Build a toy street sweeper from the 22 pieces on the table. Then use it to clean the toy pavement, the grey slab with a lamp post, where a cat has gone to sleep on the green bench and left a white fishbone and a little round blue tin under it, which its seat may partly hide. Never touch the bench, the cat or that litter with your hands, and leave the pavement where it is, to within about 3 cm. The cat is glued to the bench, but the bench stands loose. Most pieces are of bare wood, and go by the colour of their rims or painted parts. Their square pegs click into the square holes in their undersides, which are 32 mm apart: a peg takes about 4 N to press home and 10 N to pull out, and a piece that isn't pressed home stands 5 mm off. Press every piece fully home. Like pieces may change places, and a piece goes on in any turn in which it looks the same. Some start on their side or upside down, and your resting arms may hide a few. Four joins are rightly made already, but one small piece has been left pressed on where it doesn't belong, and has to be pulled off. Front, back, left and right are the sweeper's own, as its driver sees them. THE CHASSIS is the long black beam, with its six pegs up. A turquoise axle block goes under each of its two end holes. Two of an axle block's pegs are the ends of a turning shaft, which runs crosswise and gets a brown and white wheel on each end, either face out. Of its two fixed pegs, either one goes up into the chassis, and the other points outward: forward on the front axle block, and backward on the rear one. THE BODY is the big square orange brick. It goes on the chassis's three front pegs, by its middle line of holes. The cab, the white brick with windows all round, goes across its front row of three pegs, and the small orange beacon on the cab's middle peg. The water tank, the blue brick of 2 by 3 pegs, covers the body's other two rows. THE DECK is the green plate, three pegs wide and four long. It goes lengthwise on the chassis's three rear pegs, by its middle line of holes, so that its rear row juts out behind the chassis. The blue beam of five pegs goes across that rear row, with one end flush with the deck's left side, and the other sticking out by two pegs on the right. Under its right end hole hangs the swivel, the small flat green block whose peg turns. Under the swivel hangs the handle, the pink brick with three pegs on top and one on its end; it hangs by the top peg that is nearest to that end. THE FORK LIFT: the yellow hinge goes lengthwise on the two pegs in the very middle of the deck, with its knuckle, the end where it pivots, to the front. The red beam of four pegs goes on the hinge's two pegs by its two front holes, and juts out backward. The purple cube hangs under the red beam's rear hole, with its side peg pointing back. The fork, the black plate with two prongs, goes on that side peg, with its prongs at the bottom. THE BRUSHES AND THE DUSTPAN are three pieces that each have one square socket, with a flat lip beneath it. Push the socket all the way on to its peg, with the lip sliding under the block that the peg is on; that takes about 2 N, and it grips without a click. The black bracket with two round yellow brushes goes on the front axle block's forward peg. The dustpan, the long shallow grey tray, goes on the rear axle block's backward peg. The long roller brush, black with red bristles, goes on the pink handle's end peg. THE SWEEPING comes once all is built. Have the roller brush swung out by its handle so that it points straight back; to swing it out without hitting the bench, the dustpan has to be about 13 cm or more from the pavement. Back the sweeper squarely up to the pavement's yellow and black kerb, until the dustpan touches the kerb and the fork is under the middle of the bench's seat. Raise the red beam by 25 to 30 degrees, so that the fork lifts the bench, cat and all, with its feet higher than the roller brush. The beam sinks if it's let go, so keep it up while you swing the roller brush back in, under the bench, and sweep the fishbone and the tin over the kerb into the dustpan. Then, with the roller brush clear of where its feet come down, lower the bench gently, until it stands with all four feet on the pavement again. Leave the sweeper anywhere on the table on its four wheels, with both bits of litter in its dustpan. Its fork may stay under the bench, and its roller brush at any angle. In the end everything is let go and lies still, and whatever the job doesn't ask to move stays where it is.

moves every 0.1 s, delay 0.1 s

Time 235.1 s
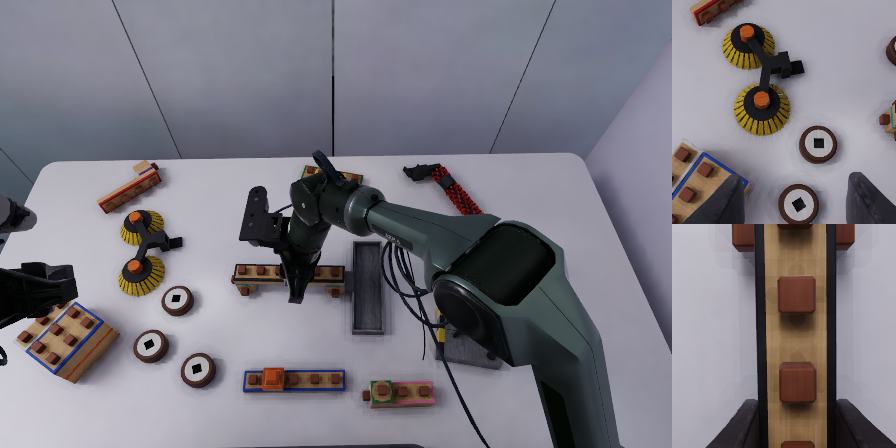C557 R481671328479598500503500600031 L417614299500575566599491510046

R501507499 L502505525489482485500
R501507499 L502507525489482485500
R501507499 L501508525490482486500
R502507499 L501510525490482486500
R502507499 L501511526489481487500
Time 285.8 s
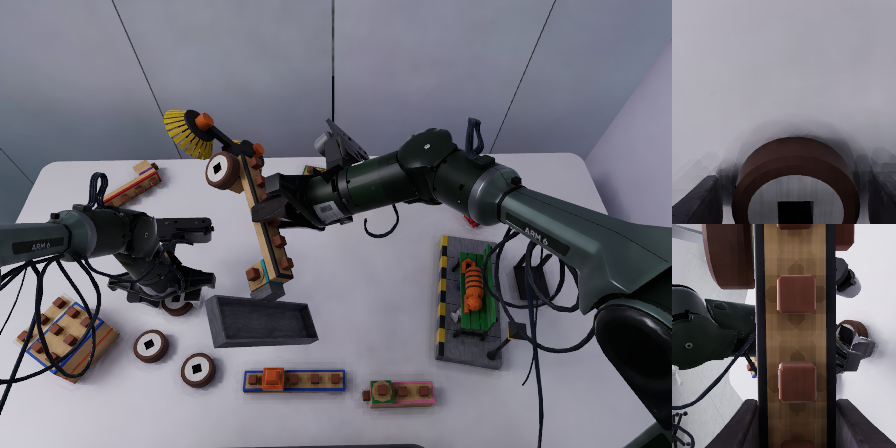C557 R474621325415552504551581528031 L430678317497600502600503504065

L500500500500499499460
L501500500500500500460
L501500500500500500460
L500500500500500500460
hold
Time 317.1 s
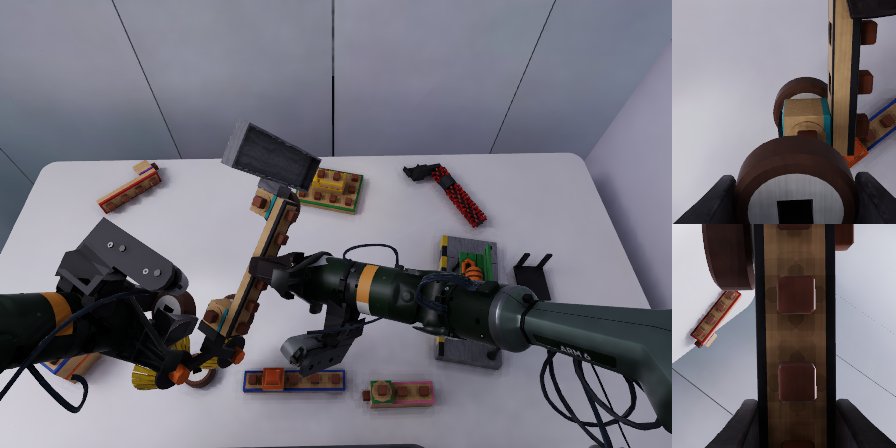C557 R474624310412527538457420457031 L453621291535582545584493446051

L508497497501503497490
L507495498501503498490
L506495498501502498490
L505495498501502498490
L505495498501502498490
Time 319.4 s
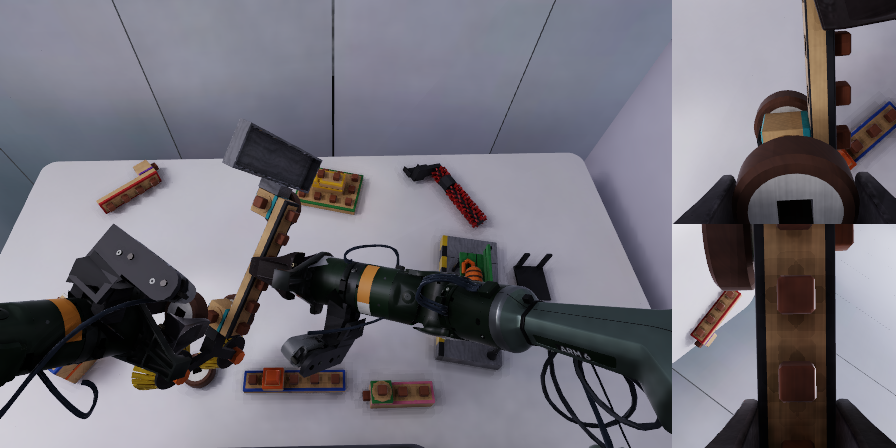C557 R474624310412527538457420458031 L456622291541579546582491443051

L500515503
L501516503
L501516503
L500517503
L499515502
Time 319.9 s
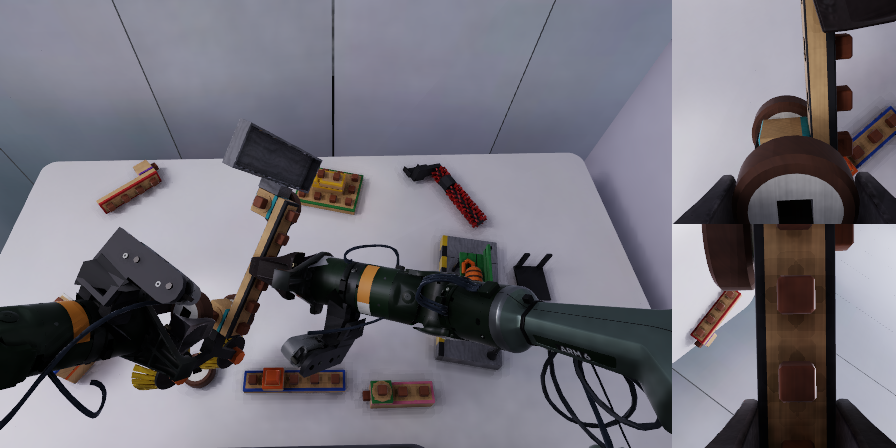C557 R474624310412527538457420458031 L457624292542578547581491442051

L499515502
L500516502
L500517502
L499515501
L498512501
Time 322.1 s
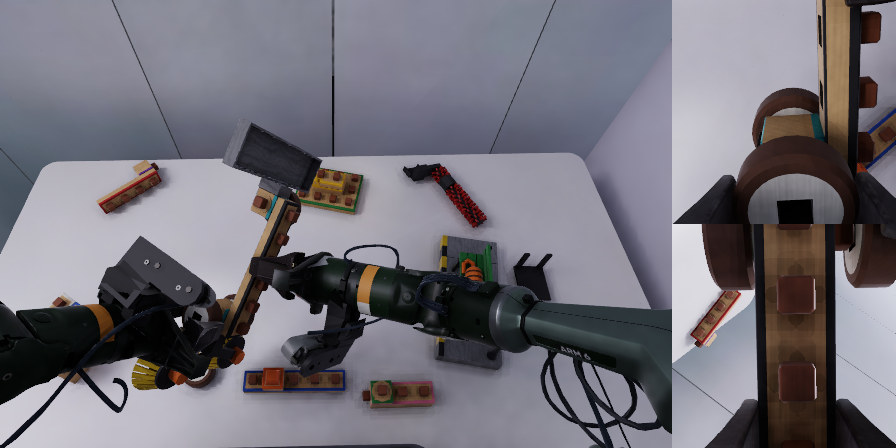C557 R474624310412527538457420458031 L458631293540580545582491444051

L502502502
L501502501
hold
hold
hold
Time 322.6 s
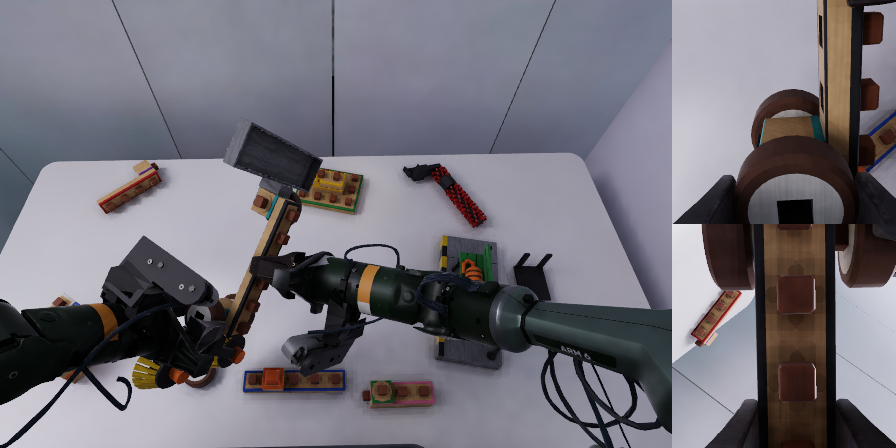C557 R474624311412527538457420458031 L458632294540580545582491444051

hold
R496489497500498504490 L501505501499500501490
R491477494501496509490 L503510502498501501490
R489468491502495513490 L502511501499500502490
R486459488502494516490 L500510499
R486460488502494515490 L498509498499500501490
R487463489501494514490 L498508497498502500490
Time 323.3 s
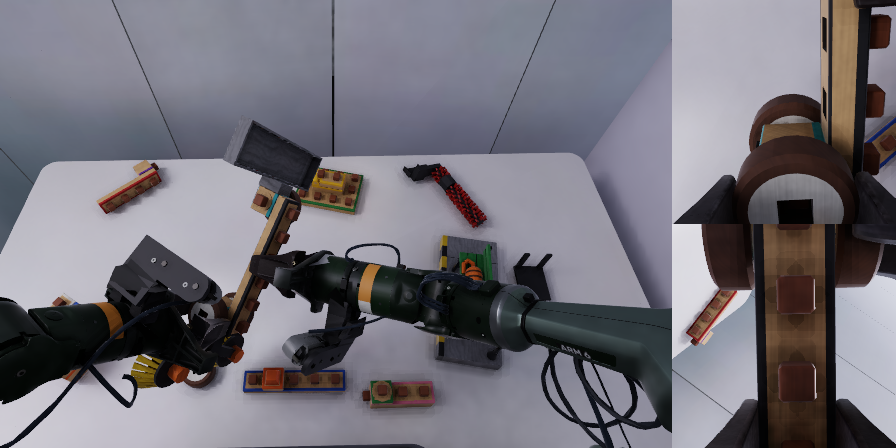C557 R474623311411526538458420457031 L459633295540579546583490445051

R487463489501495515490 L498507498497503501490
R487463489501495515490 L499506497495502502490
R487463489501495515490 L499506497496500504490
R487463488501494515490 L499506497497498505490
R491473491500496510490 L499505497499499504490
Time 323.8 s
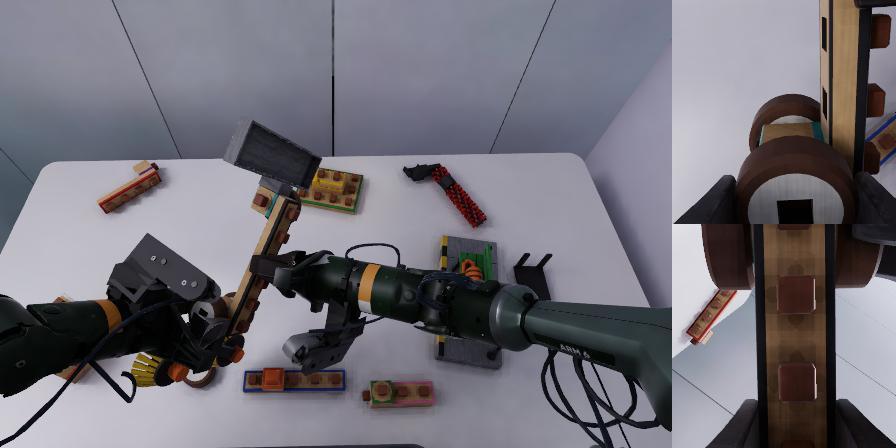C557 R474623311411526538459420457031 L459633295541579545582489444051

R493481494500497507490 L500504498
R495486495500498505490 L499503498500501502490
R496490496500498504490 L499503499
R497493497500499502490 L500502499500501501490
R498495498 L500502499
R498498499500499500490 L499501499500502500490
R499498499
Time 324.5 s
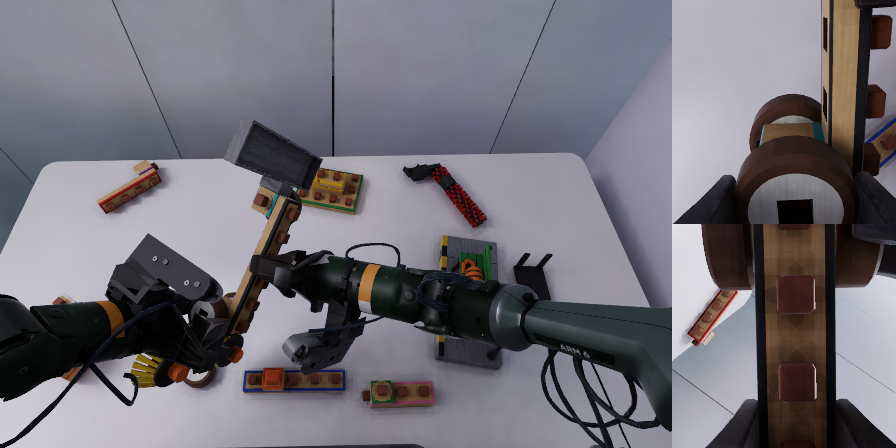C557 R474623311411526538459419458031 L459633295540580545583490445051

R500500499500500499490 L499500498
R501503500 L499499498
R501505501501500497490 L498498497
R501504500 L498498497
R501504500 L499498497
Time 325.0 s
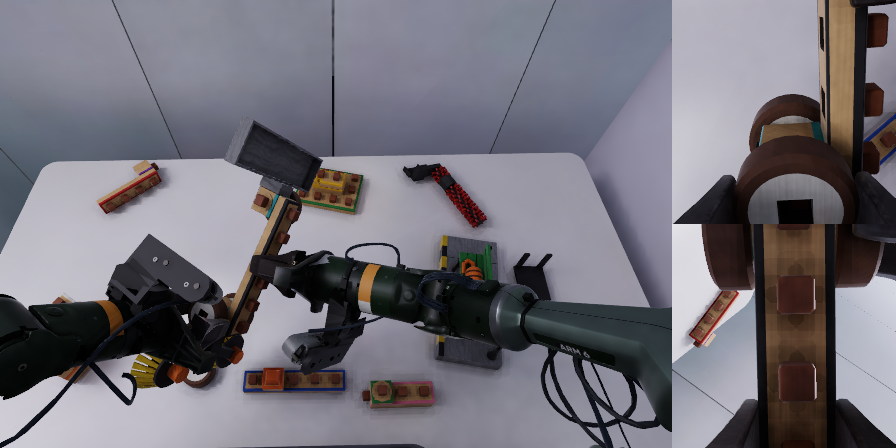C557 R474623311411526538458419459031 L459633295540580545582490443051

R502504501 L499498498
R502503501 L499497498
R502503501 L498498499
R502503501 L499498499
R502503501 L499498499
R502503502 L499498499
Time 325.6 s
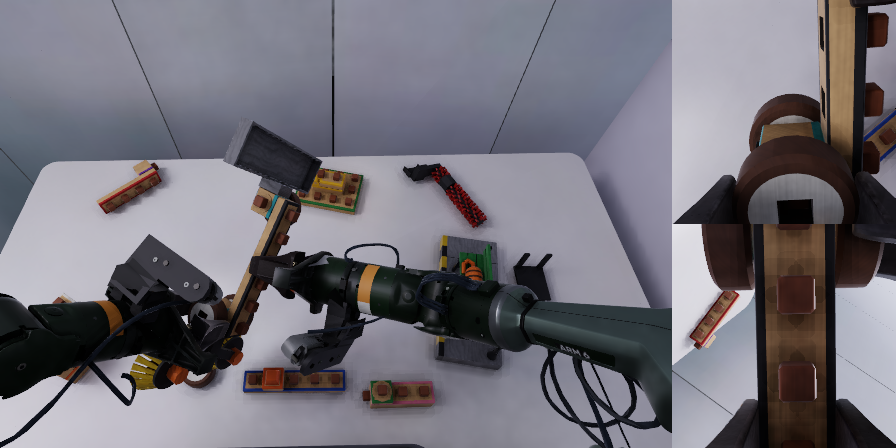C557 R474624310411527538458419459031 L459633294540580544582490443051

R502503502 L499498499
R502504502
R502504502
R502505502
R502505502
R502504502
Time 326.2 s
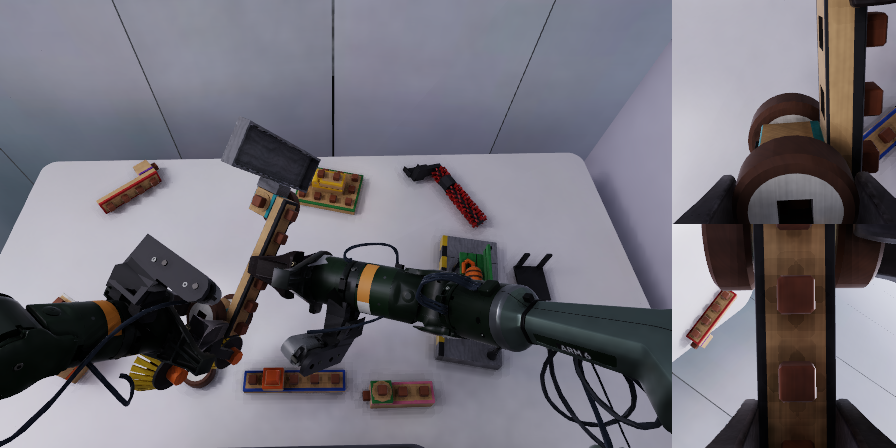C557 R473623310411526537458419458031 L459633294540580544582490443051

R502504502
R502504501
R502504501
R502504501
R502504501
R502503501 L500500500501500500516
R502503501 L500500500501500500516
R501503501 L500500500501500500513
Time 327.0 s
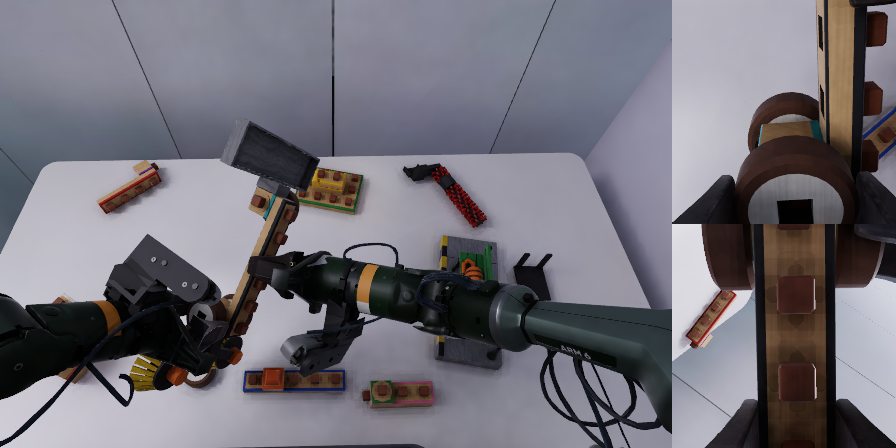C557 R474623310411527538457420457031 L458632294540580544582490443058

hold
R498498497
R498498497
R498498497
R498498498 L496492495
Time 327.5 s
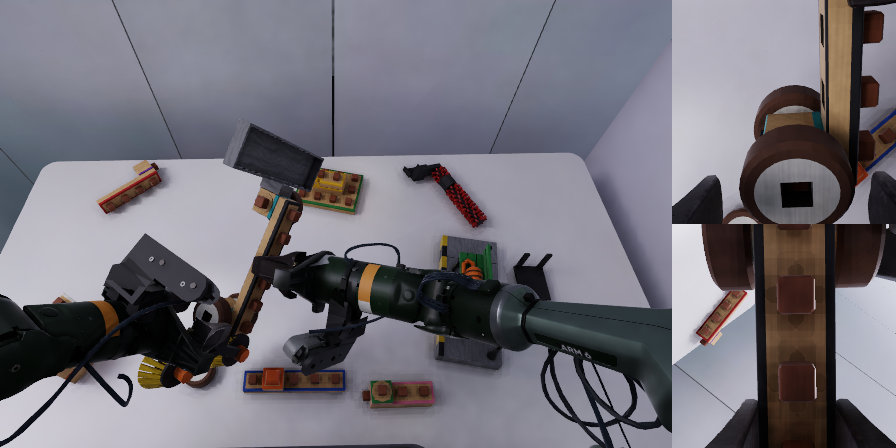C557 R474625311412529538456421457031 L458632294540580544582490444065

R498498499 L491482491
L495469489497499498500
L501460490494498496500
L500461500491491495500
L498466508489484495500
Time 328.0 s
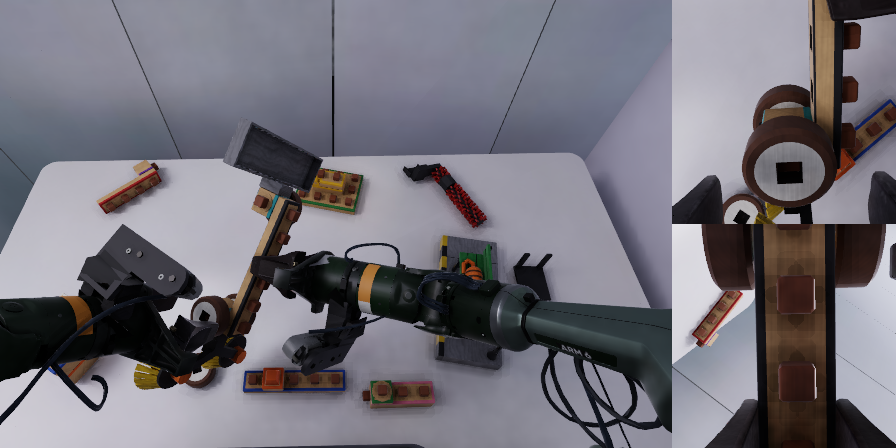C557 R474624311412528538457420458031 L457623292541580543583488445065

R507496513503504498490 L491478515490479496500
R513491526506507497490 L486487519492477497500
R513491525506506497490 L487497515494484500500
R517487530507508495490 L484500516495484501500
R520485533509509494490 L481501518496482501500
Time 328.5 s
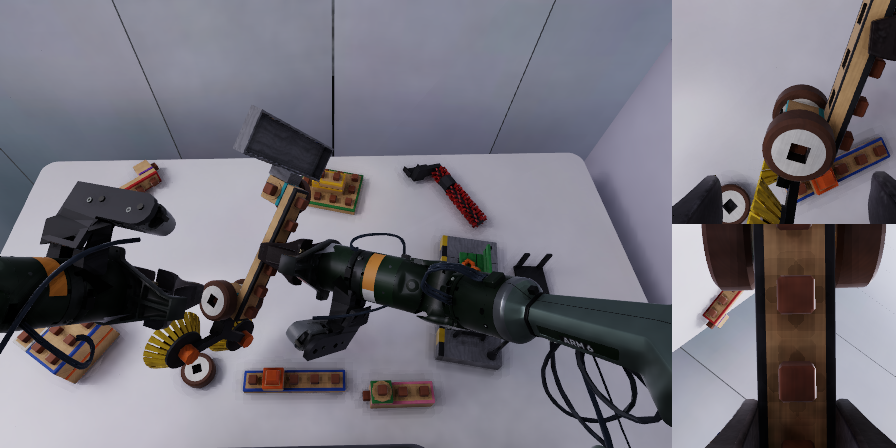C557 R477623316414528543453422458031 L453615296534582545593478469065

R516486526508507495490 L485500514497485501500
R519486528508508495490 L482502516497483501500
R522484530509508494490 L479504518496481501500
R519486525508507495490 L483504514497485501500
R522484526508508494490 L481506515497484501500
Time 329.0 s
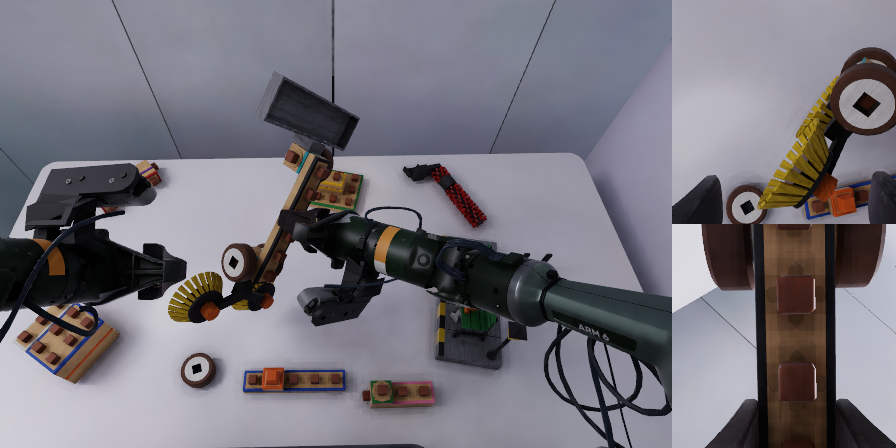C557 R484619328421529554445428457031 L446616301523584549597478493065

R525482528508509494490 L479508516497482502500
R520484523507507495490 L483507513497485501500
R524483525508508494490 L482511514497483501500
R527482526508509493490 L480516515496482501500
R523484521507507494490 L484514513496485501500
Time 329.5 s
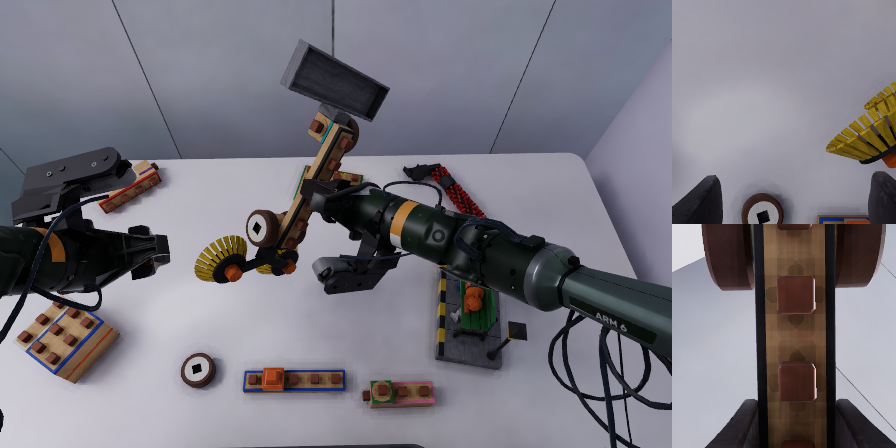C557 R493615338429529564436435458031 L438619306509587549596479518065

R526483522507508494490 L485524511495485502500
R528482522507509493490 L486533509493484502500
R524483519507508494490 L488531508493486501500
R517487513505505495490 L494535503492490501500
R509491506504503497490 L500538498491493501500
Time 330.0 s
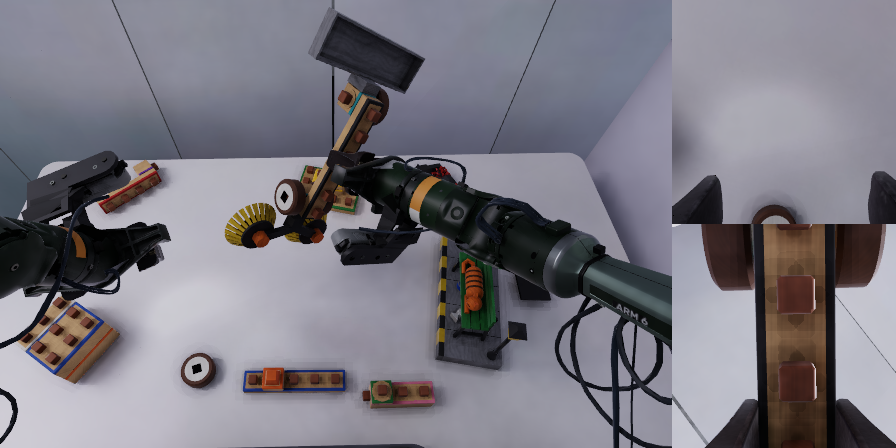C557 R501611346436529572429442461031 L434628309499590543591483538065

R505493503503502498490 L503545495489494501500
R504493503502502498490 L504533496492496501500
R504493502 L508532492492499501500
R504494502 L512533488491502501500
R503494501 L515539483488503501500
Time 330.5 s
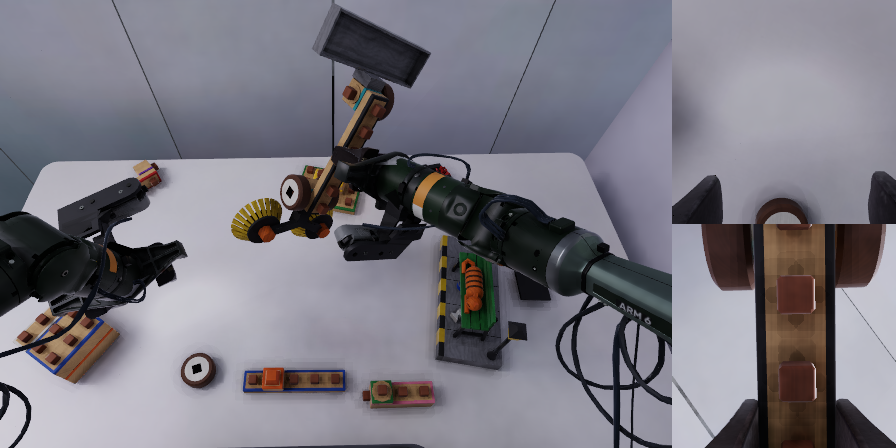C557 R502610347438529573427443461031 L434642306496595532588489545065

R502496501 L512531486491502500500
R501498501 L513529483490503499500
L515531478489504499500
L517534474488505499500
L514527479490504500500
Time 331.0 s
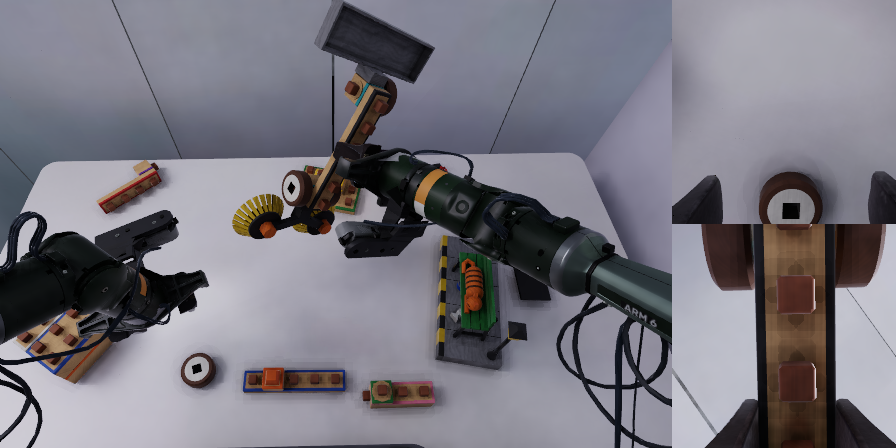C557 R503609347439528574427444461031 L439654299496598519590496543065

L512523480491504500500
L511519482492504500500
L509518481492504500500
L508516483493503500500
L507513485494503500500
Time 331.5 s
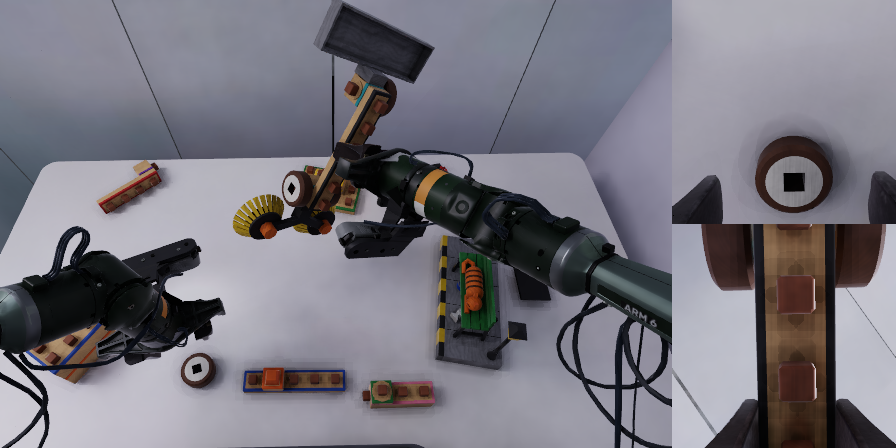C557 R503609347439528574427444461031 L442661292496599509592500539065

L506511487495503500500
L505510489495502500500
L505510489496502500500
L505510489496502500500
L504510489496502500500
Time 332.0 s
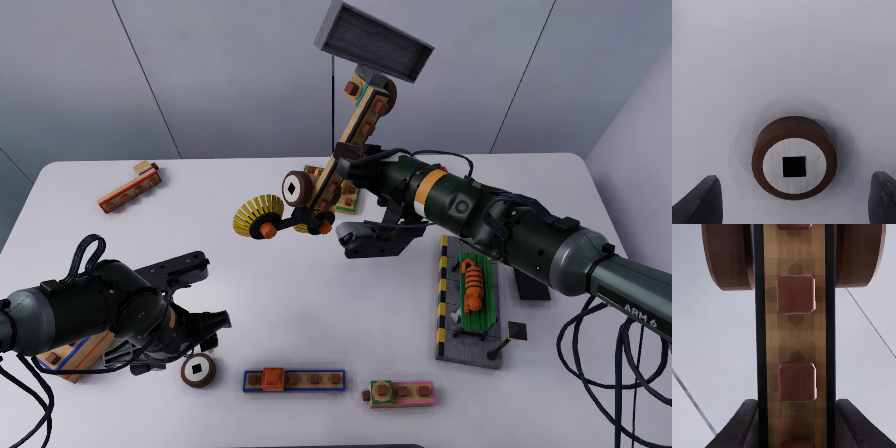C557 R503609347439528574427444461031 L444664289496600505593502536065

L503508491496501500500
L503506494497501500500
L502505495497501500500
L502504496
L502504496
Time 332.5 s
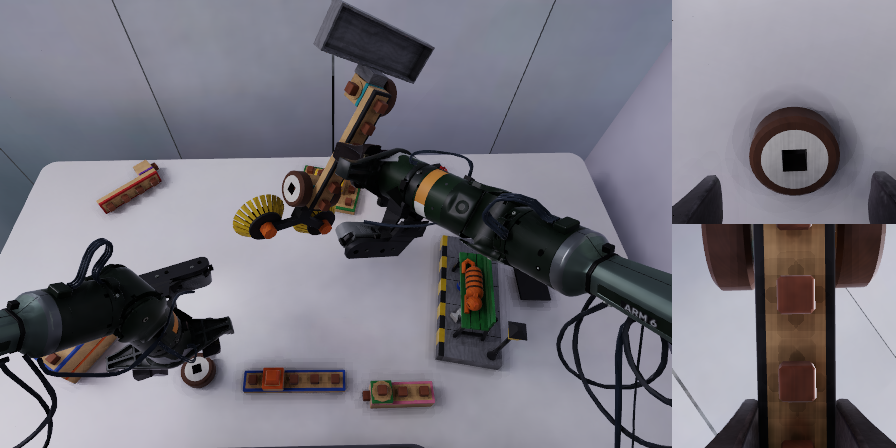C557 R503609347439528574427444461031 L445665287496600503594502535065

L502503496
L501502497
L501501498
hold
hold
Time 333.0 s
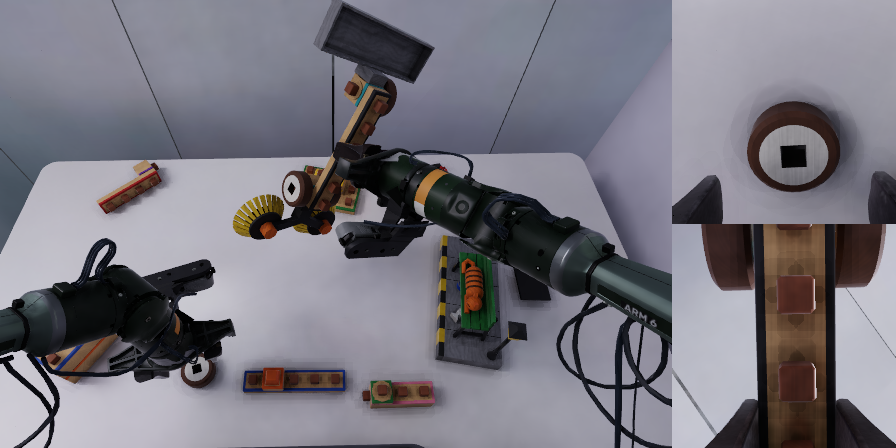C557 R503609347439528574427444461031 L445666287497600502594503535065

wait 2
L500509500
L500516500
L500517500
L499516501
L499514501
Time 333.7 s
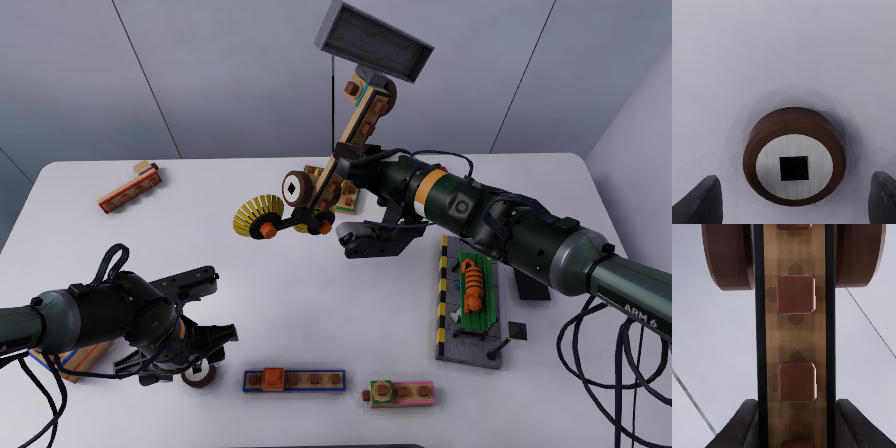C557 R503609347439528574427444461031 L445671286496600501594503534065

L499512501
L499511502
L499508502
L498508502
L498508501
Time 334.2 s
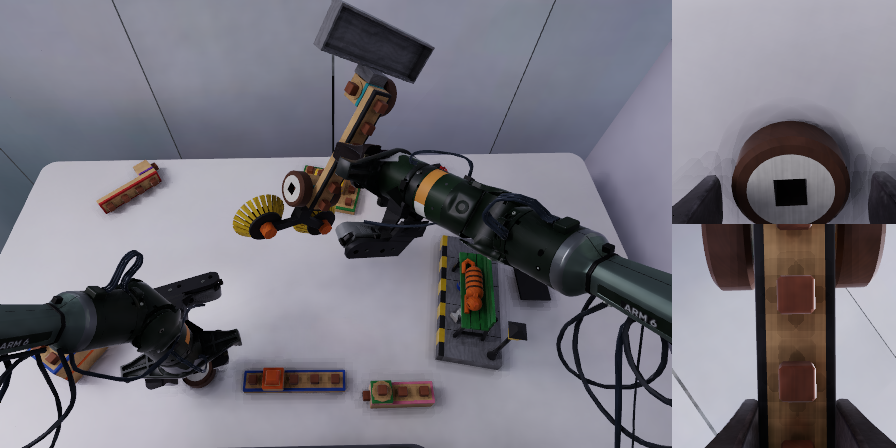C557 R503609347439528574427444461031 L446675286497600501594503534065

L498509501
L498506502
L498503502
L497501502
L497501502
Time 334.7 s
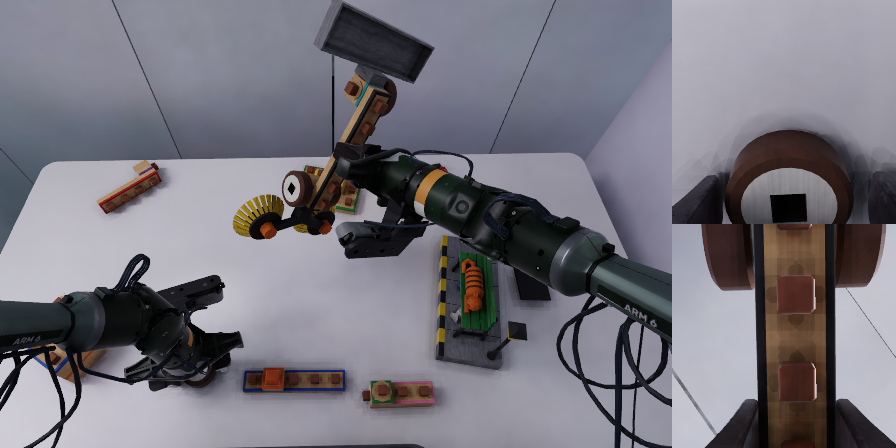C557 R503609347439528574427444461031 L446677286497600501594503534065

L497501502
L497501501
L497500501
L498500501501500500460
L499500501500500500460
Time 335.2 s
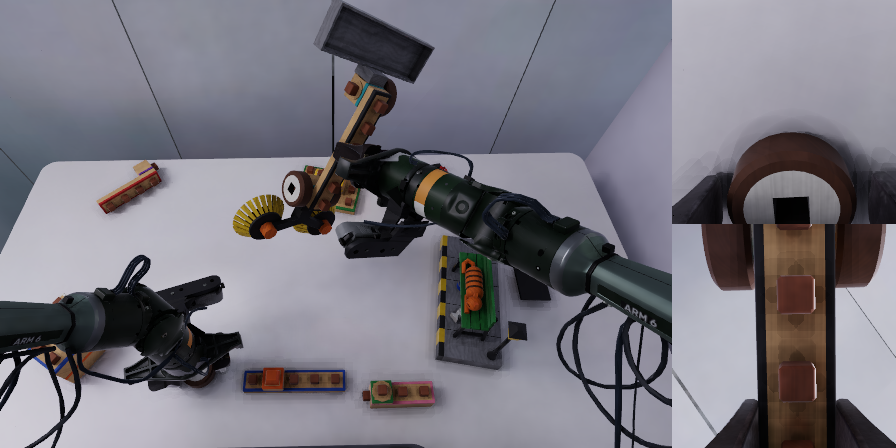C557 R503609347439528574427444461031 L445678286497600501594503534058

L500499501500500500460
L500499501500500500460
L500499501500500500460
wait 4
L500487500
L501476500
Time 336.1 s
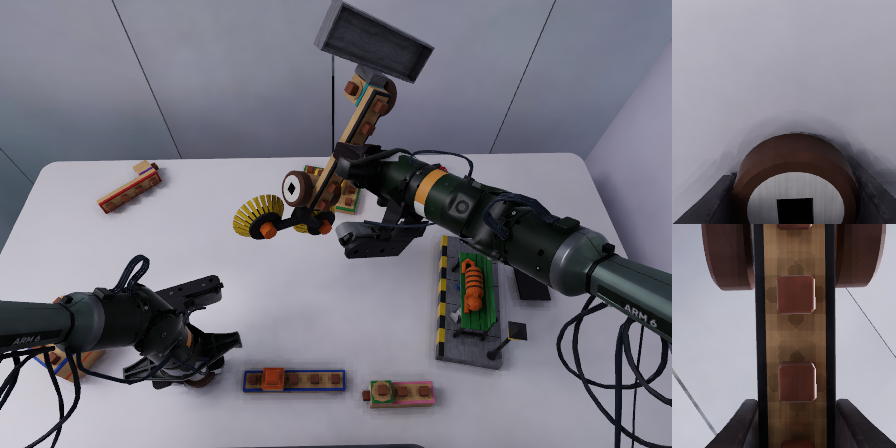C557 R503609347439528574427444461031 L445678286497600501594503534051

L505464506504503498490
L508459511507506496490
L509467510507507496490
L511468511509509496490
L512466513511511496490
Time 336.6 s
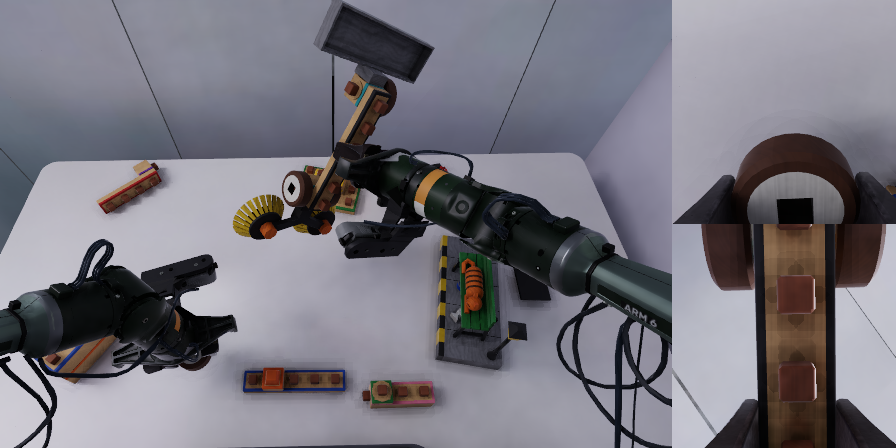C557 R503609347439528574427444461031 L446665290500600508595498531051

L513466513512511495490
L513463514513512495490
L513461514514513496490
L512464513513512496490
L511462512514512496490
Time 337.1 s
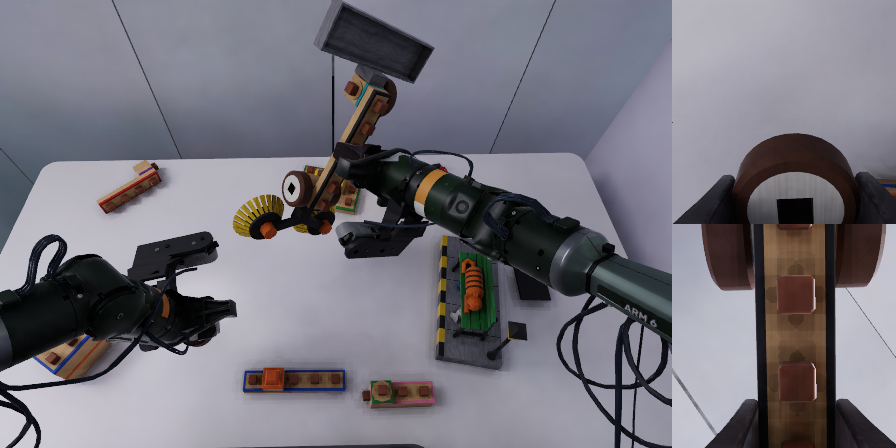C557 R503609347439528574427444461031 L450652296508597523598488517051

L511459512515512496490
L510463510514511497490
L510461509515511497490
L510458508515512497490
L509461507514511497490
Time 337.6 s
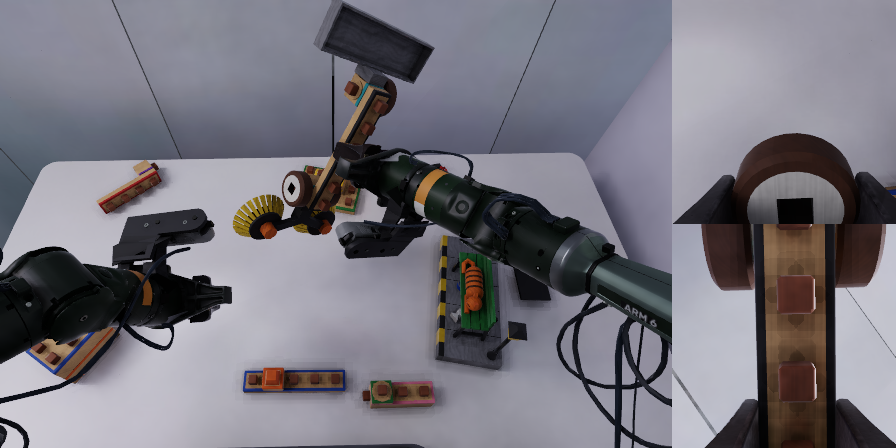C557 R503609347439528574427444461031 L452639301516591539598482501051

R487503493500495500490 L508459506515511498490
R473507485500491500490 L507457505516511498490
R470508484500489500490 L506460504515510498490
R465510479500487500490 L505458503516510498490
R465511477499487499490 L505456501517511498490
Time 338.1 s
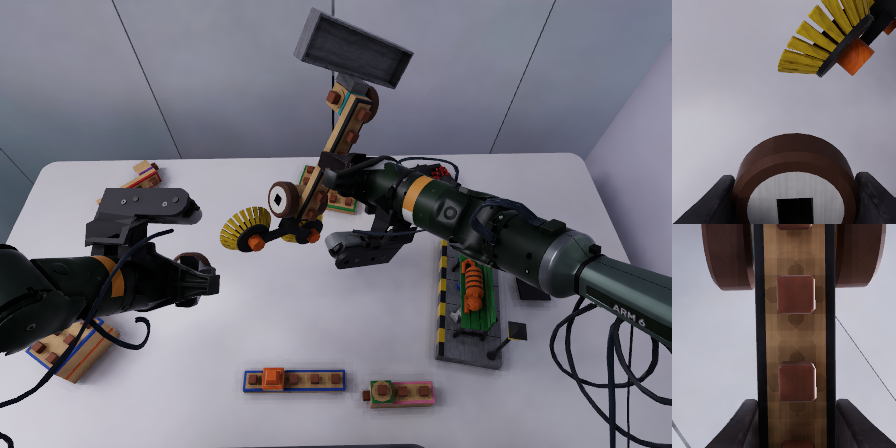C557 R496610343433529569430444455031 L454624305524581553597481485051

R469510479499488499490 L504459501516510498490
R468510477499488499490 L503463499515509498490
R467510475499487500490 L503466498514508499490
R470509477499489500490 L503470498512507499490
R470510474499488500490 L503473499510506498490
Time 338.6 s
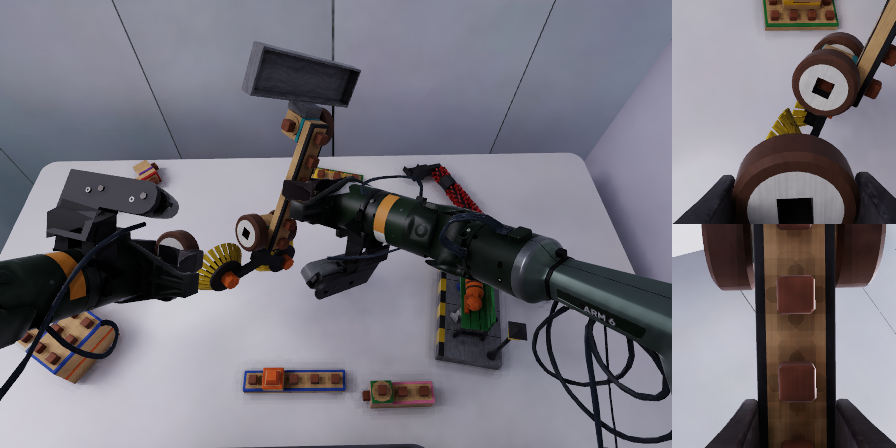C557 R484614334423530557437445445031 L454612305531570564595484472051

R469511472499487500490 L503476499509505498490
R473510475499488500490 L503480498508504498490
R473511472498488499490 L503483499507503498490
R475511472498489499490 L504484499506503498490
R476510472498489500490 L504485500506503498490
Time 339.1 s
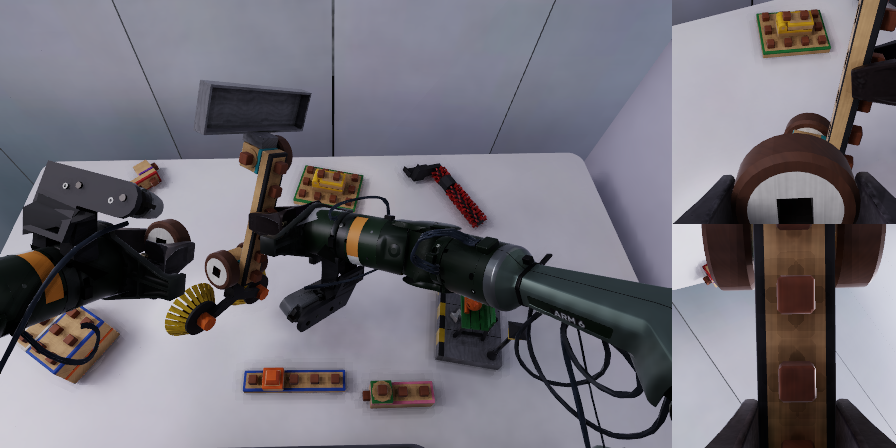C557 R473618323416532544446444437031 L453606305533565568593488466051

R483508481499492500490 L505487500505503497490
R487507484499494500490 L504486500505503497490
R489506485499494500490 L504486500506503498490
R489506485499494500490 L504485500506503497490
R490506486499494500490 L504486500506503497490
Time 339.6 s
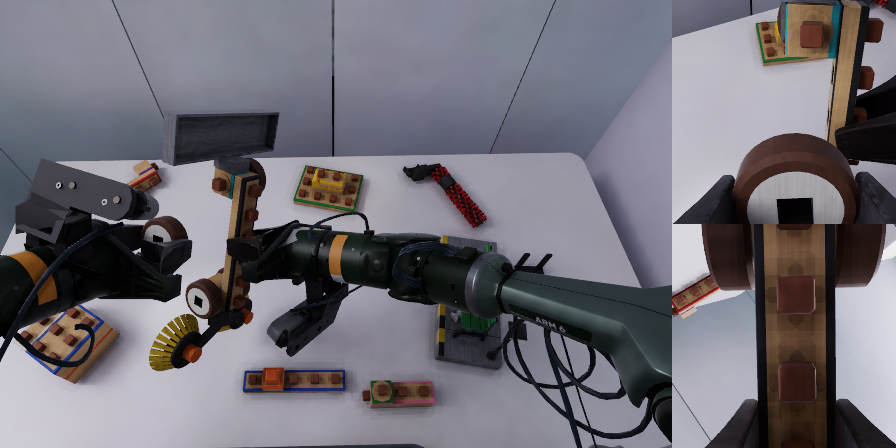C557 R467620316412532535453444432031 L453605305534563570593489464051

R491506487499495500490 L504486500505503497490
R492505489499496500490 L504488500505502497490
R493504490499497500490 L504488500504502497490
R493504490499497499490 L504488500504502497490
R493505490499496499490 L504488500504502497490
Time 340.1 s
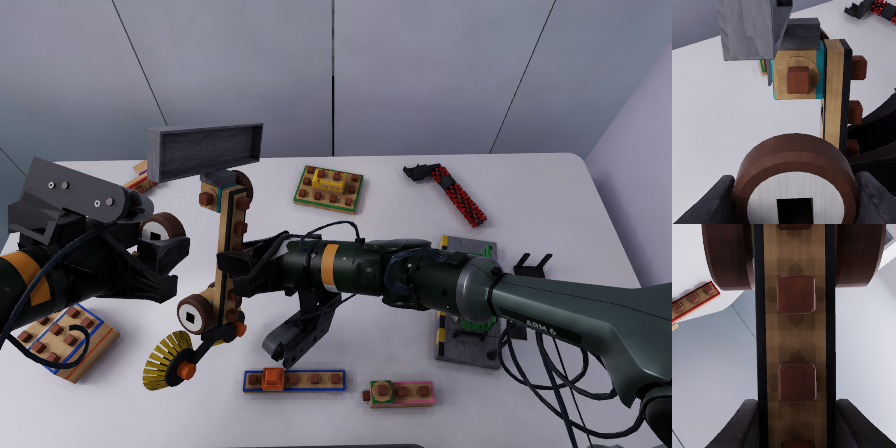C557 R464621312410533530456443430031 L453603305535561571592491462051

R495505493499497500490 L504488500504502497490
R497505495 L504488500504501497490
R498503497 L505489500504501496490
R499503497 L504489500503501496490
R499503497 L505490499503502497490
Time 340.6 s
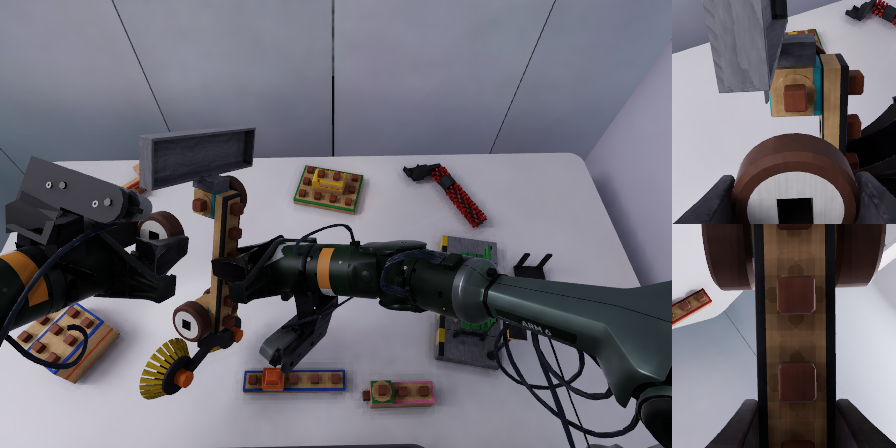C557 R463622310410533528458443429031 L453602306535560572592491462051

R499503497 L505491499503502497490
R499503498 L504492500503501497490
R499503498 L504494499
R500502499 L502497499
R501502499
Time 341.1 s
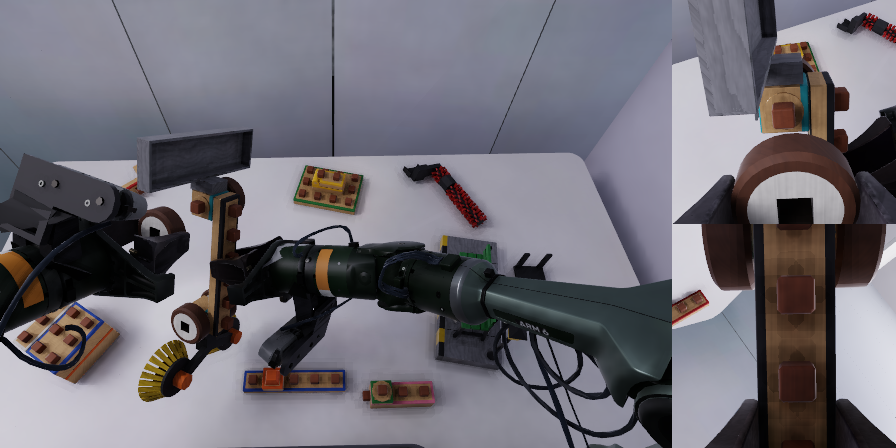C557 R462622310409533527458443429031 L454600305538557573591490461051

hold
hold
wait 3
L501502503
L502503505
L503504508
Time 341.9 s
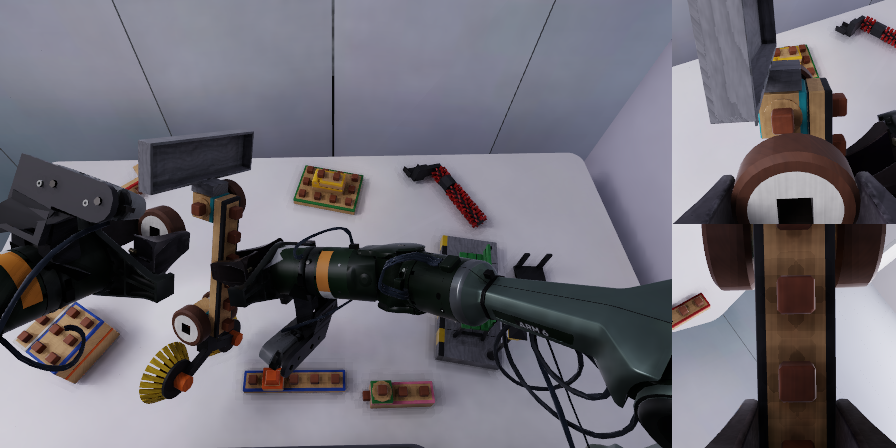C557 R462623309410533527458443429031 L454600306538556573591489460051

L503507509
L503509509
L504509507
L504510506
L504511507
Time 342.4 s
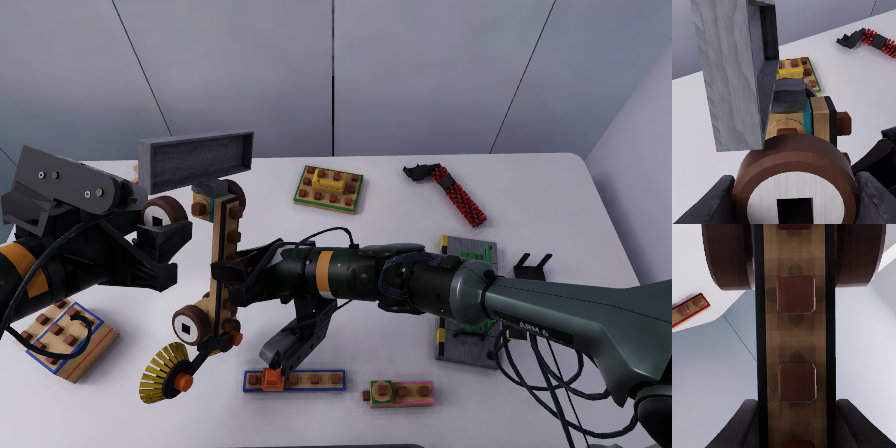C557 R462623309410533527458443429031 L455599308539554575591490460051

L504512508
L505512508
L505512508
L504512507
L503512507497501501490
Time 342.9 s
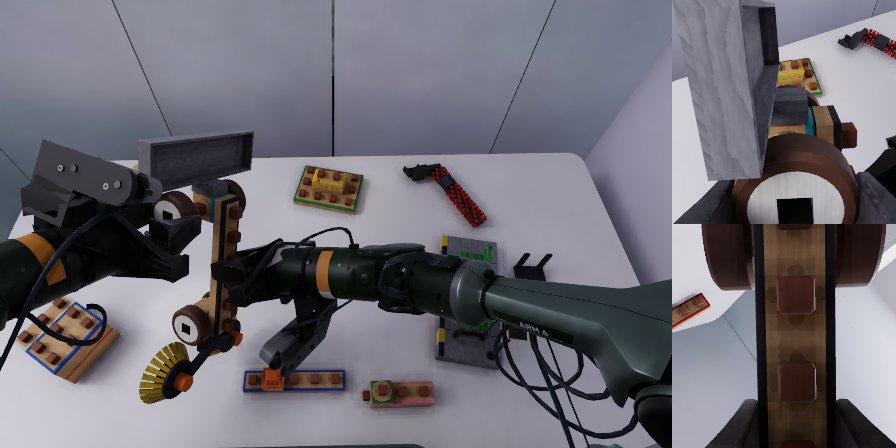C557 R462623309410533527458443429031 L456601311538555574591490460051

L503511507
L503511508
L503510506
L502508504
L502507502
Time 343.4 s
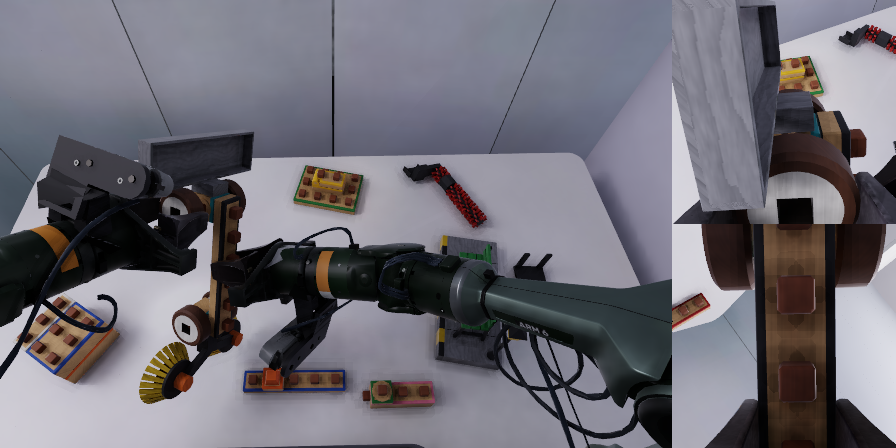C557 R462623309410533527458443429031 L457603314539556573591490459051

L501507502
L501506501
L501506501
L501505501
L500504500
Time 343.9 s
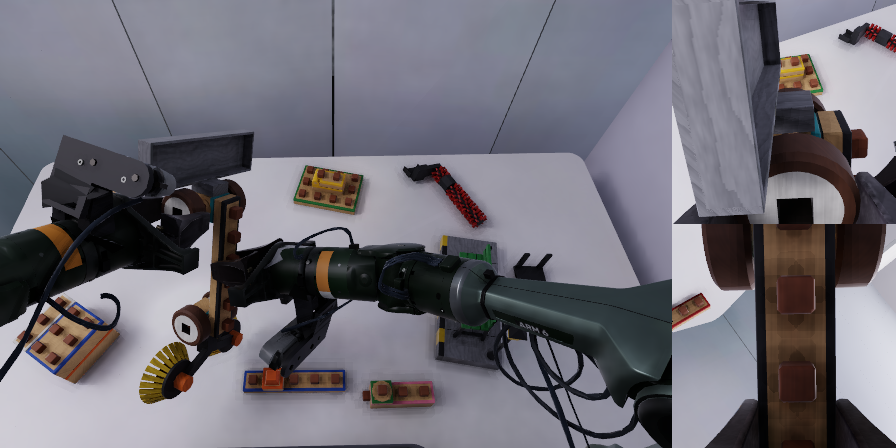C557 R462623309410533527458443429031 L457603314539556573591490460051

L500502500
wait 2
L500502500
L500503501
L500504502
L501504502
L501503501
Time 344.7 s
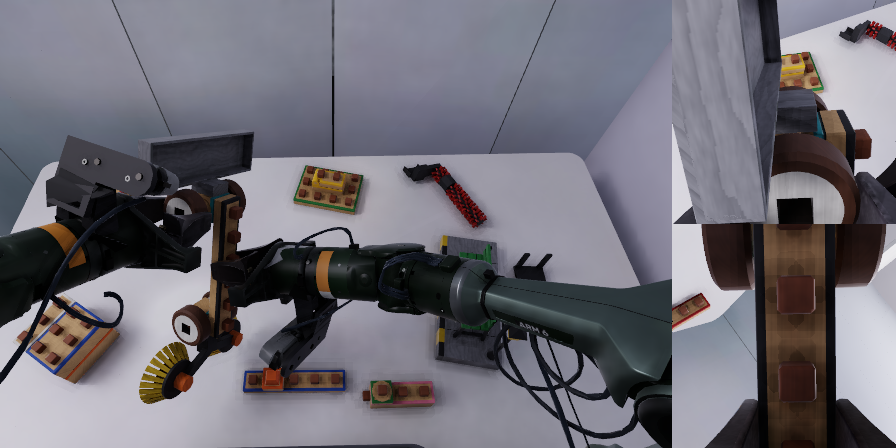C557 R462623309410533527458443429031 L457604315539557573591489460051

L501503501
L501503501
L501503502
L501504502
L501504502
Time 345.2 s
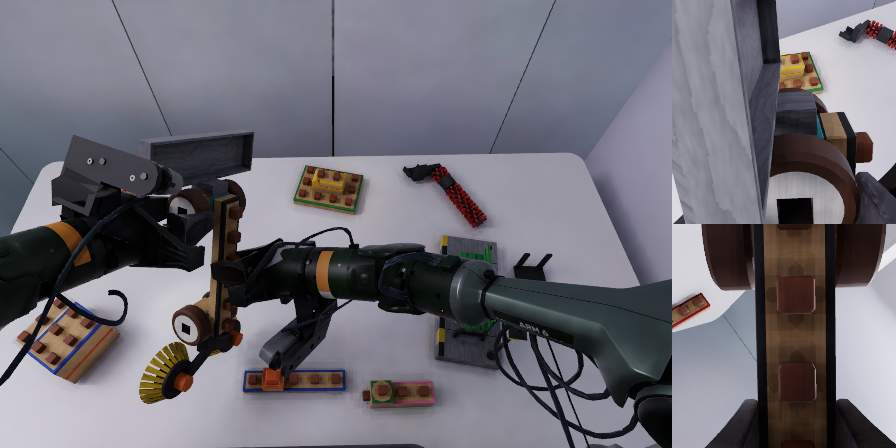C557 R462623309410533527458443429031 L458605315539557572591489460051

L501503501
L500503501
L500503501
L500503501
L500503500
L500502500
